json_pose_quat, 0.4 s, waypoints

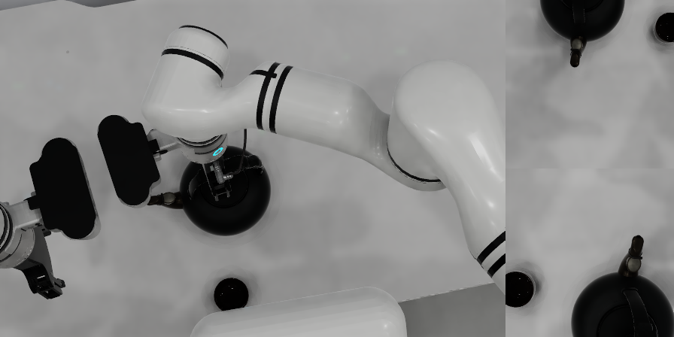R 334 46 151, 0 0 -100, 99 15 0, 45. L 249 260 206, 1 0 -100, -99 -14 -1, 61. Camera 97 37 1018, 26 -5 -96, -18 -98 0
{"right": {"position": [0.334, 0.046, 0.151], "rotation": [0.003, -0.652, -0.758, -0.001], "gripper": 0.045}, "left": {"position": [0.249, 0.260, 0.206], "rotation": [0.002, -0.756, 0.654, -0.003], "gripper": 0.061}}

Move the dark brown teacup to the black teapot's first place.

{"right": {"position": [0.338, 0.024, 0.153], "rotation": [0.001, -0.653, -0.757, -0.002], "gripper": 0.062}, "left": {"position": [0.250, 0.260, 0.206], "rotation": [0.001, -0.760, 0.650, -0.005], "gripper": 0.062}}
